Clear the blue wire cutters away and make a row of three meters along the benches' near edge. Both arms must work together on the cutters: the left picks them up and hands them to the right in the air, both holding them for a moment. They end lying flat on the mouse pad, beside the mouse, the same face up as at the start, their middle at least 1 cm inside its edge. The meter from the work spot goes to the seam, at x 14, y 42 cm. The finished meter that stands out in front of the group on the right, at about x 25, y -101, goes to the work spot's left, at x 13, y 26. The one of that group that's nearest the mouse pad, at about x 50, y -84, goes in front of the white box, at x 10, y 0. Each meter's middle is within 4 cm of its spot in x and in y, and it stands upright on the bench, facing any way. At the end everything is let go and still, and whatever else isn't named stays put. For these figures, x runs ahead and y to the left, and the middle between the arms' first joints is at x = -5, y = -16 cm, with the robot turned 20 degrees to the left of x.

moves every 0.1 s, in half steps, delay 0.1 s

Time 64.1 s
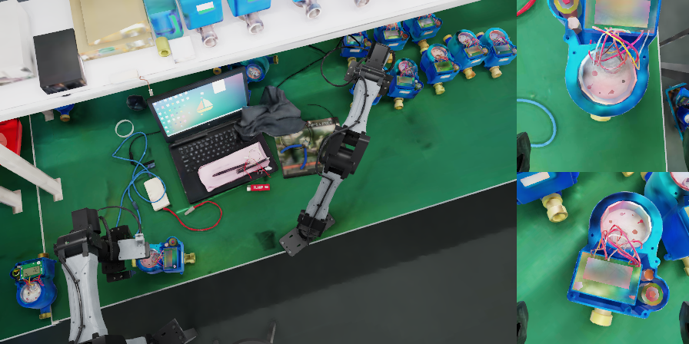C570 R600775438528581552589499454098 L411774284525597504518500402098

R525510528504506500500 L497504503
R510506511502504501500 L497504503
R503502499501502503500 L497504503
R501498494 L497502503
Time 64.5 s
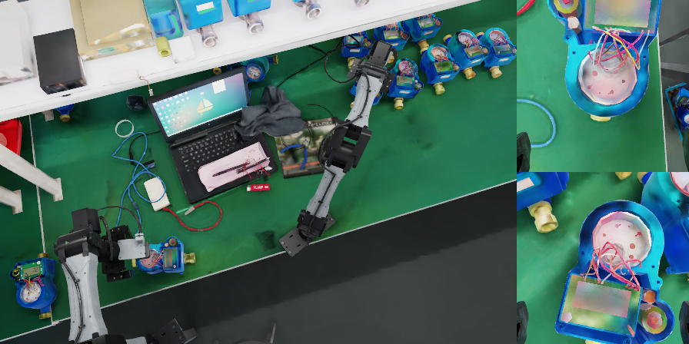C570 R601779441528581551588499453098 L411774284526597504518499402098

R501496494
R501496494 L497498503
R501496494 L497496503
R501496494 L497496503
R501496494 L497496503
R500496496 L497496503
R500498496 L497496503
R500496496 L498496504
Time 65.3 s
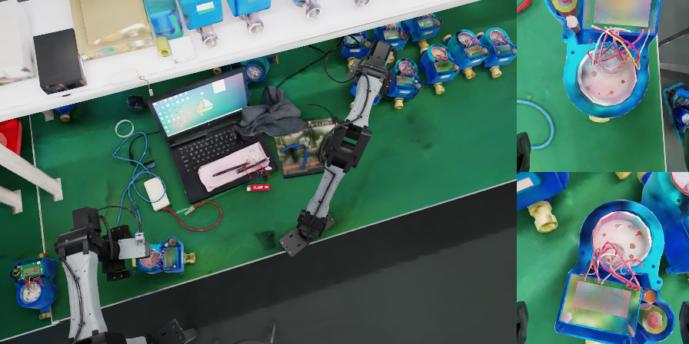C570 R601779441528581551588499453098 L411775284526597503518498402098

R501498494
R501498494
R501498494
R502496496
R502496496
R502496496
R502496496
R500496496
R520500504500506500500 L503516497500498500500
R536504512498512499500 L509532495499496502500
R554506530500514500500 L514560489500494500500
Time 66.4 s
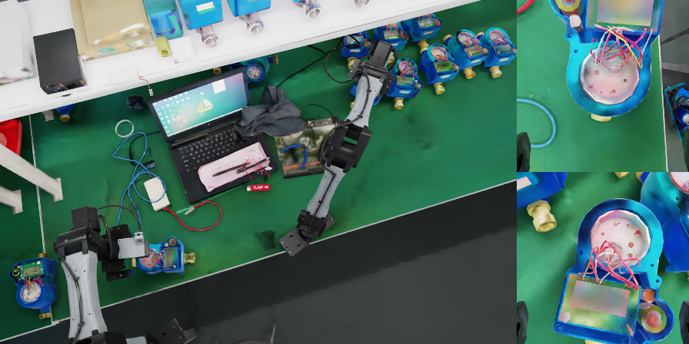C570 R603778442528581551588500452098 L410776285526597504519499402098

R564514543503514499500 L516576483498494499500
R563524556509510495500 L521576481498494499500
R556528562512506492500 L525570483498494499500
R540534554512504492500 L532558486
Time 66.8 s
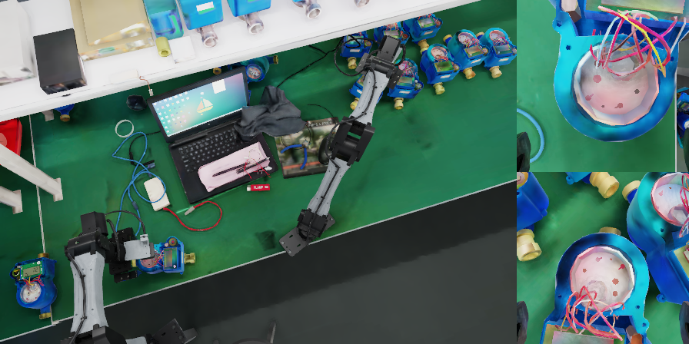C570 R612782450531579553585501448098 L411790285525597504523498403098

R527538542507502494500 L538546488
R515550522498500499500 L543536492498498499500
R508560512493500501500 L546532494
R504564506490500502500 L542526494
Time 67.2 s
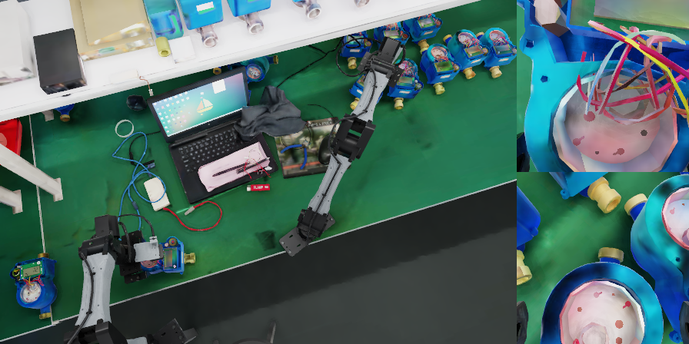C570 R614789454532578553585501448098 L416797285525597504523498403098

R501566503490500502500 L538526493496498500500
R503558503493500501500 L524510495500498500500
R501554503493500501500 L512498498
R500552500490500502500 L506498496
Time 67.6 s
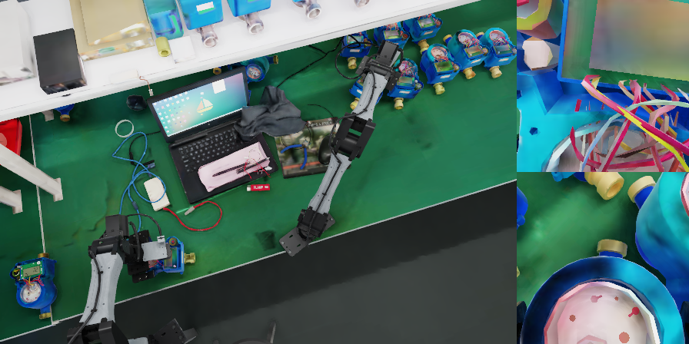C570 R615795455531580552585501448098 L419799285525597503524497403098

R500552500490500502500 L505498498
R500528500 L506498501
R500504500498500499500 L506498501
R502496501 L506498501
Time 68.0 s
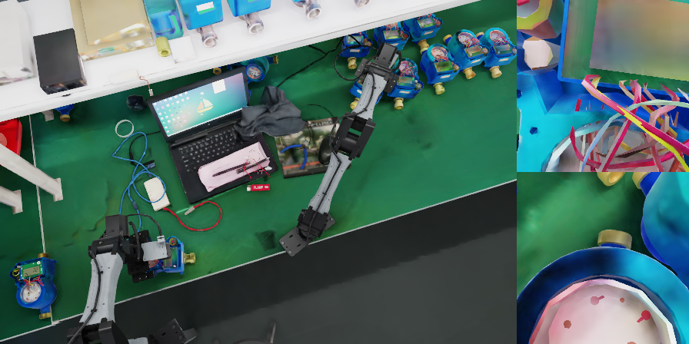C570 R614799455529582550585501448098 L419799285525597503524497403098

L506498501
R502498501499500497460 L507498499504500502460
R502498501499500497460 L505498498502502501460
R504498502500500496460 L505498498504502502460
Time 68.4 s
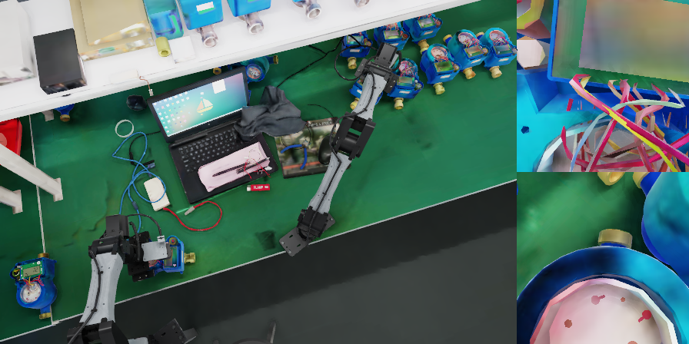C570 R614799455529582550585501448097 L419799285525597503525496403091

R504498502500502496460 L505498498504502502460
R503498499499502497460 L505498498504502502460
L505498498
R504498500 L505498498
L505498498
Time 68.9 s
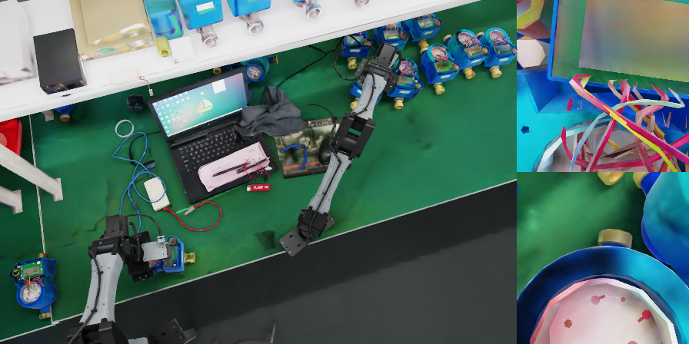C570 R614799455529582550585501448097 L419799285525597503525497403091

R504498502 L504498500
R504498502
R504498502
R504498502
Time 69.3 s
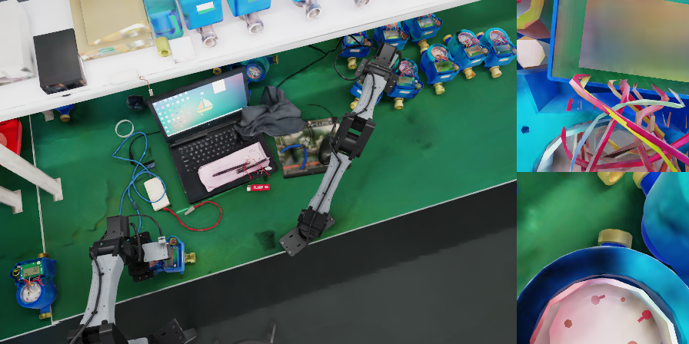C570 R614799455529582550585501448097 L420799285524597504524498403091

R504498502
R504498502
R504498502
R504498502
R504498502
R504498502
R506468507505500493490 L505492504504500495490
R510440511513502490490 L508484508507500494490
R503394503520500485490 L511452516513498490490
R497350497526500481490 L515418522518494488490
R480320476528496482490 L503388523521484487490
